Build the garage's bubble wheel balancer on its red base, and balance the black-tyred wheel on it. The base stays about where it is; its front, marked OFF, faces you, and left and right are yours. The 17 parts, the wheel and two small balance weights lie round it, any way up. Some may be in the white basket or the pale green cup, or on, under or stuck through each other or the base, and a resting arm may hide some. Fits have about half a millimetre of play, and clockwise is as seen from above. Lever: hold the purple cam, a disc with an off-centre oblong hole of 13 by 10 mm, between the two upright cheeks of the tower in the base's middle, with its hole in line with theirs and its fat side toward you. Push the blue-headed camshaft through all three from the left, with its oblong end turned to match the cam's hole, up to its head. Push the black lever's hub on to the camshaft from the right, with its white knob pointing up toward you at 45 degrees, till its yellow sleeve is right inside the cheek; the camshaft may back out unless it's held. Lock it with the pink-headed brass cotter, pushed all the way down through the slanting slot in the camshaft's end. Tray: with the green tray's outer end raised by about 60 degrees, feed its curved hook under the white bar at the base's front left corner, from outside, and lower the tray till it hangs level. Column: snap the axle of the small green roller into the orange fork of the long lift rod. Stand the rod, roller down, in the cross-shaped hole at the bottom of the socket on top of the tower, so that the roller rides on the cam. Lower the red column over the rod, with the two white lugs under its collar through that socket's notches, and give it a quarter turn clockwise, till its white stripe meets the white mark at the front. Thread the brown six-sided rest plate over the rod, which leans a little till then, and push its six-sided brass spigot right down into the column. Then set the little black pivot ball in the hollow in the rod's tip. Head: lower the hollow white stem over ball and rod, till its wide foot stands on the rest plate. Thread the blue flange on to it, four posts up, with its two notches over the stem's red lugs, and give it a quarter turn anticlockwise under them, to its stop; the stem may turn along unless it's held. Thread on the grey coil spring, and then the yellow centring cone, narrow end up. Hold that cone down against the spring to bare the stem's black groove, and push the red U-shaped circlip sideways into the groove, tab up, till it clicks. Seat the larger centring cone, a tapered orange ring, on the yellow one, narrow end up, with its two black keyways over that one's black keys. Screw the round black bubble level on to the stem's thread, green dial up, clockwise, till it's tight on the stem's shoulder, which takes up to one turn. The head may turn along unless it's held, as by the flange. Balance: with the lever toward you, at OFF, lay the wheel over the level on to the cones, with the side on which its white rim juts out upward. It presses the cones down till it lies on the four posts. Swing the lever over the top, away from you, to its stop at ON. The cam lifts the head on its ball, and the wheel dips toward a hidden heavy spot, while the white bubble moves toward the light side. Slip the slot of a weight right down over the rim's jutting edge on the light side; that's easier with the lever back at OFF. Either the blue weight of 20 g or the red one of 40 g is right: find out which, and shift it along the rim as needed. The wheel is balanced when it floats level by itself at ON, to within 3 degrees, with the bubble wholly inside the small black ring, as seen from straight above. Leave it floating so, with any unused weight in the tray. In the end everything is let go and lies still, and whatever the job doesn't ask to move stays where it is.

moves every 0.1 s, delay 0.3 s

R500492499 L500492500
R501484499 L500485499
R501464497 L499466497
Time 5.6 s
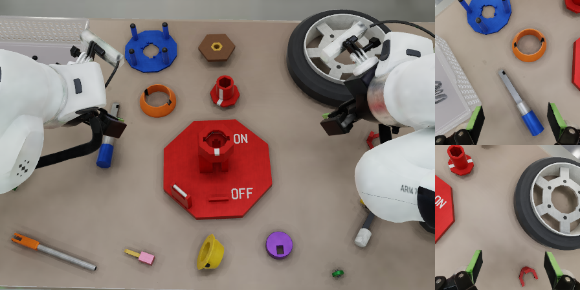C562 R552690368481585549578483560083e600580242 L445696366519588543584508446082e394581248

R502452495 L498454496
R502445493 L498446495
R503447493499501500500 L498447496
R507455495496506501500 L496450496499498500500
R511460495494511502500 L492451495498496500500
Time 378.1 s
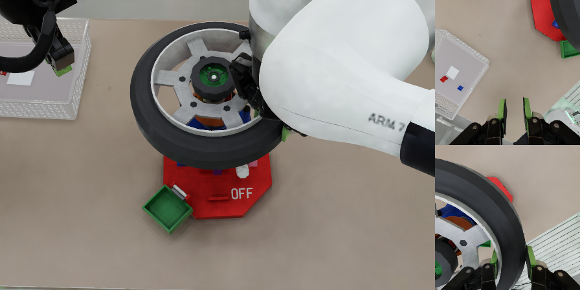C562 R516656332500600500580500439036e604580252 L440649357501600501562500421023e383582251

R500511501
R499507501
R500508501
R500507501
R500506501
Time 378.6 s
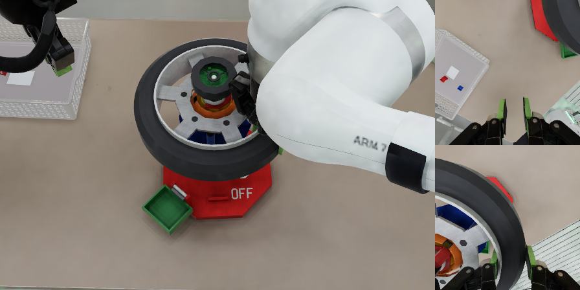C562 R516662332500600500580500439036e604580252 L440649357501600501562500421023e383582251

R500504501
R500503501
hold
hold
hold
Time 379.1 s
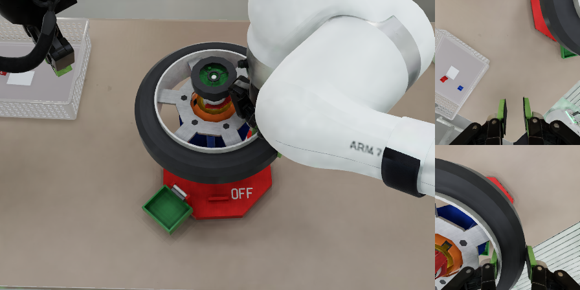C562 R516664333500600500580500439036e603580252 L440649357501600501562500421023e383582251

hold
R500501500500500500518
R500501500500500500518
R500501500500500500518
R500500500500500500513
R500498499500500500505
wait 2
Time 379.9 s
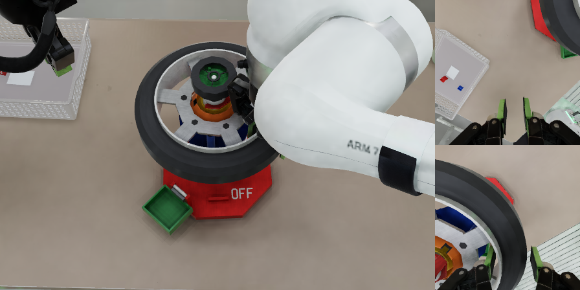C562 R516665333500600500580500439054e603580252 L440649357501600501562500421023e383582251

hold
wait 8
R500495500
R500490500
R501478499
R502471499500500501500
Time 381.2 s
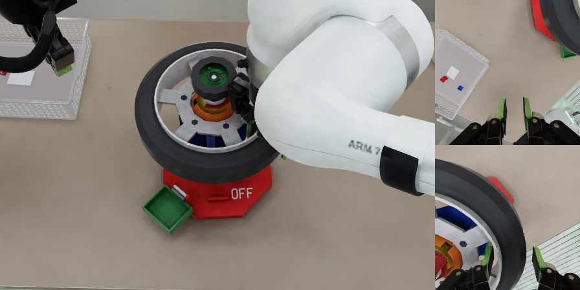C562 R516664333500600500579500439054e604580252 L440649357501600501562500421023e383582251

R511476491499500508500
R519487484498501514500
R531505477498501521500
R534513474499501525500
R531526475498501527500
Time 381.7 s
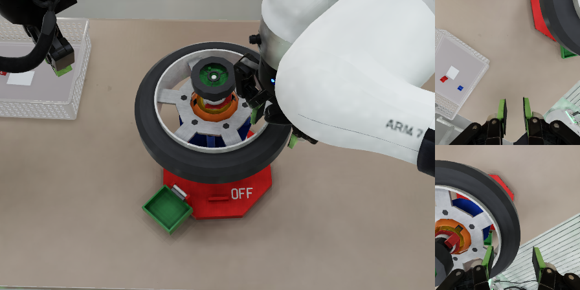C562 R520652329490599498579507438054e614582246 L440649357501600501562500421023e383582251

R528530480498501526500
R515538492498501526474e539528480
R506541501499501526474e529521495
R494544512499501526477
R485540518498501526486
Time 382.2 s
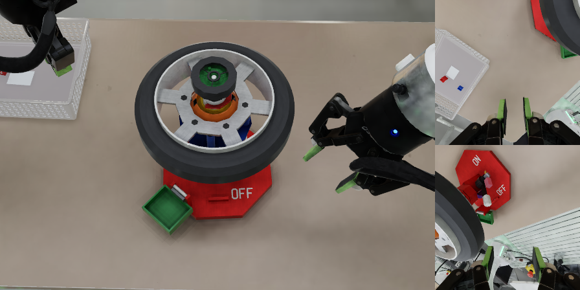C562 R534664319446584495566539436052e644595235 L440649357501600501562500421023e383582251

R475534524498501527494
R473532528498501526500
R471526530498501525500e525543590
R470521532498501526500e524563586
R478515525499502518500
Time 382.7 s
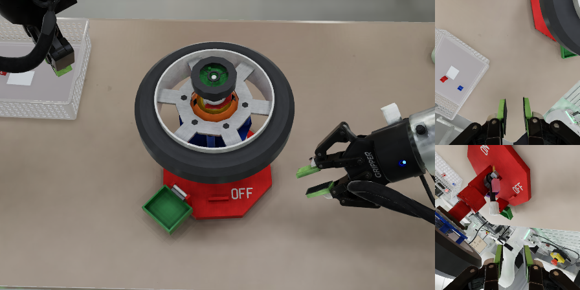C562 R525685328412546494538564433028e658609257 L440649357501600501562500421023e383582251

R487508517499502511500
R499500507501501504500
R502500503
hold
hold
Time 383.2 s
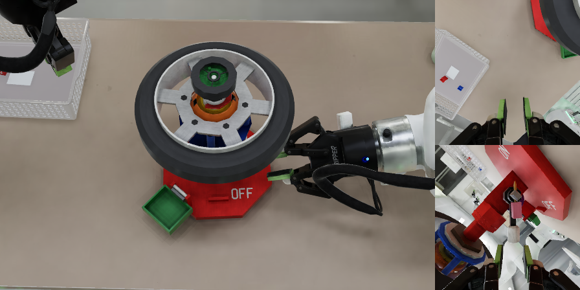C562 R517690337403524494521569431028e665627282 L440649357501600501562500421023e383582251

hold
hold
hold
hold
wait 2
R497500499
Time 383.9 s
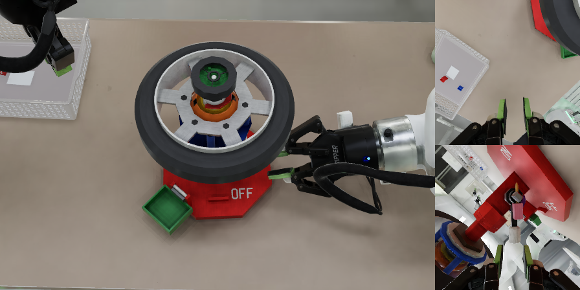C562 R517690337403524495521570432028e665628284 L440649357501600501562500421023e383582251

R494501499
R486503499
R480505499
R477506501498501500500
R478505502496501499500
R486499506490503499500
R492496509484504499500
R498493512480505499500
